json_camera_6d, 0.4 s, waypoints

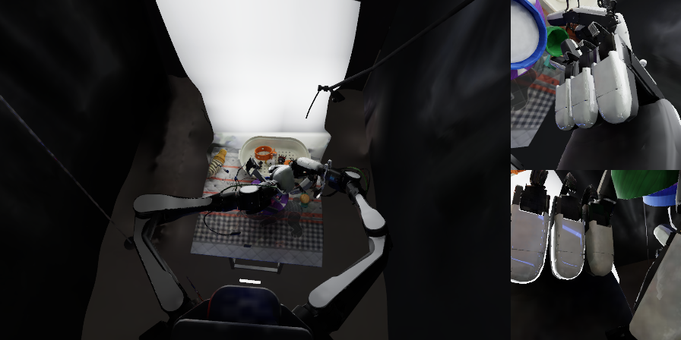R 129 59 1199, -86 50 -11, 50 75 -44, 47, tips 35 108 73, 37 36 78, 22 74 7, 37 72 -7, 50 71 -23. L 53 48 1111, -19 27 94, 84 -45 30, 86, tips 19 -128 80, 19 -16 83, 19 -76 9, 34 -74 0, 49 -77 -18. Camera 1162, 1 -52 -86
{"right": {"position": [0.129, 0.059, 1.199], "rotation": [0.136, 0.437, 0.889, 0.496, 0.747, -0.443], "gripper": 0.047, "thumb": [0.035, 0.108, 0.073], "index": [0.037, 0.036, 0.078], "middle": [0.022, 0.074, 0.007], "ring": [0.037, 0.072, -0.007], "little": [0.050, 0.071, -0.023]}, "left": {"position": [0.053, 0.048, 1.111], "rotation": [-0.504, -0.852, 0.143, 0.843, -0.449, 0.297], "gripper": 0.086, "thumb": [0.019, -0.128, 0.080], "index": [0.019, -0.016, 0.083], "middle": [0.019, -0.076, 0.009], "ring": [0.034, -0.074, 0.000], "little": [0.049, -0.077, -0.018]}}

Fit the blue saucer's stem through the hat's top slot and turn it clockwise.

{"right": {"position": [0.132, 0.081, 1.185], "rotation": [0.153, 0.477, 0.866, 0.211, 0.840, -0.500], "gripper": 0.000, "thumb": [0.035, 0.108, 0.073], "index": [0.037, 0.036, 0.078], "middle": [0.022, 0.074, 0.007], "ring": [0.037, 0.072, -0.007], "little": [0.050, 0.071, -0.023]}, "left": {"position": [-0.022, 0.018, 1.115], "rotation": [-0.841, -0.507, 0.191, 0.534, -0.715, 0.452], "gripper": 0.093, "thumb": [0.019, -0.128, 0.080], "index": [0.019, -0.016, 0.083], "middle": [0.019, -0.076, 0.009], "ring": [0.034, -0.074, 0.000], "little": [0.049, -0.077, -0.018]}}
